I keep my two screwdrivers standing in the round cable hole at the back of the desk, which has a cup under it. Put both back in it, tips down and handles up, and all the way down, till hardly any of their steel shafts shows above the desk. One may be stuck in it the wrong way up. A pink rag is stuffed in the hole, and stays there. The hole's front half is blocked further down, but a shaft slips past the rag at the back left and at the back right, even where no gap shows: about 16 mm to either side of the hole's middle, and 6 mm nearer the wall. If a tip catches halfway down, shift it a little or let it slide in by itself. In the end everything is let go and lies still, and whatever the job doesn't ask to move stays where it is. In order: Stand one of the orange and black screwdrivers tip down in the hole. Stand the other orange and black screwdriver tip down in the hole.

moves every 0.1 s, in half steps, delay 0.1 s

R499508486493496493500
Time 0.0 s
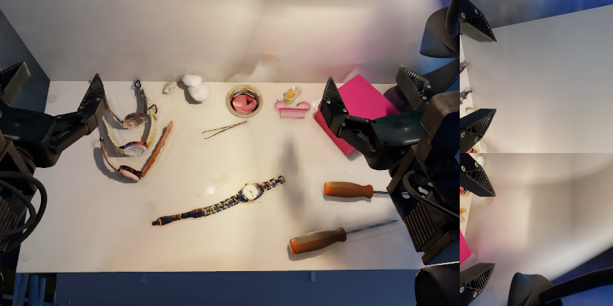C569 R555627334483525595598499518103e572657210 L447629334516527595599501483104e431658211

R495514472487492487500
R494512460484488479500
R494516452482484476500e581476529
R496516452485482473500e629450522
R518510472486494479500e622442537
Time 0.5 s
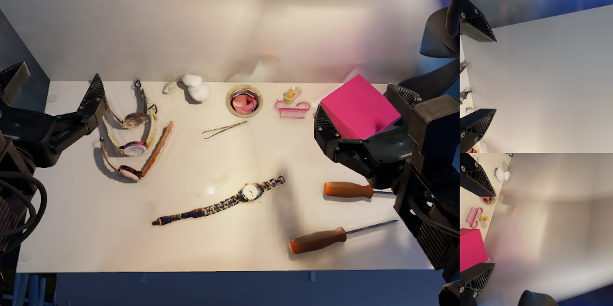C569 R551632325477540589595490530103e583653215 L447629334516527595599501483104e431658211

R517516466480492476500e633420550
R514518455475488470500e640400559
R515520442471484465500e658364556
R512522439468482463500e663330551
R517528440466482459500e647308549
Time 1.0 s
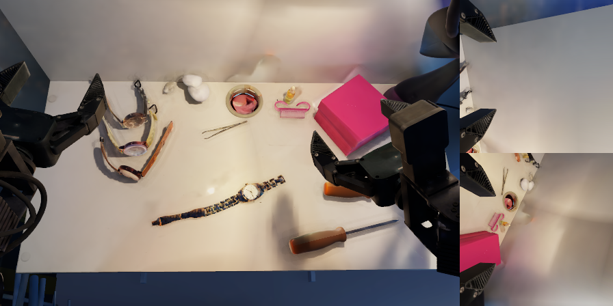C569 R549636316476555580589479541103e606638223 L447629334516527595599501483104e431658211

R520530454468484461500e601320551
R511524467475484466500
R503518472479484472478
R500514476479484472477
R498512480479484472460e483442576
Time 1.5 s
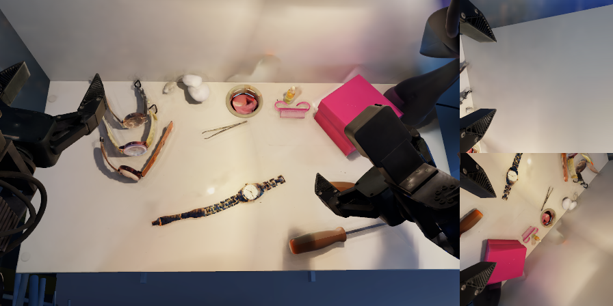C569 R550643304485580558573469561095e625604237 L447629334516527595599501483104e431658211

R497512484479482474468e477442574
R499510486479482472481
R497510488479484472493
R497512490479484472500
R499512492479482472500e456434562
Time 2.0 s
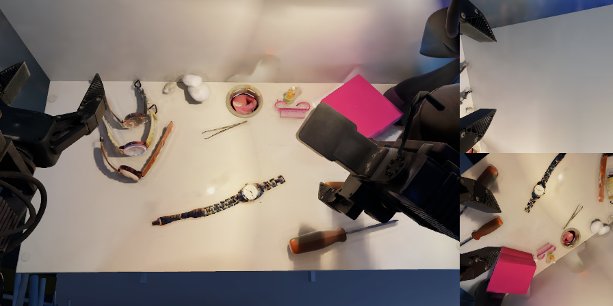C569 R549648298498592538555469577059e617593256 L447629334516527595599501483104e431658211

R502510496479482472500
R502508500479484472500
R502510502479484472500
R502508504477482472500e422410551
R501506506477482472500e405370541
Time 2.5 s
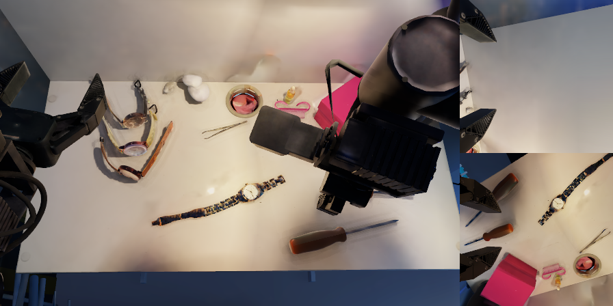C569 R548652295515597519536477590059e603578270 L447629334516527595599501483104e431658211

R505496516479482470500e388358530
R508494519477480466500e372370524
R510494519474480462500e359388517
R512494521474478460500e354410512
R512496523472478460500e360438509
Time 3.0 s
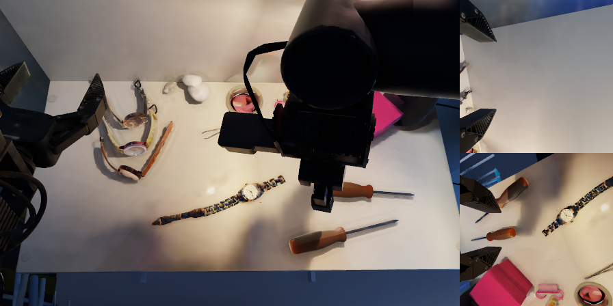C569 R548654296532595505520488597059e582557277 L447629334516527595599501483104e431658211

R510508521477482468500e386464509
R507516515484486475500e412482506
R507520507490492483500e438492502
R506518503495496490500
R505514506
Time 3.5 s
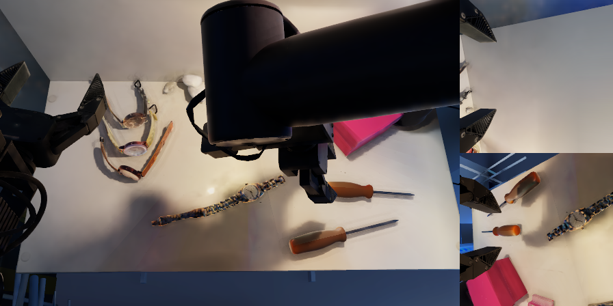C569 R549657299549587496508499600059e562550278 L447629334516527595599501483104e431658211

R502516502e482488496
R502518500e481486494
R507510505
R504510504
R502508500
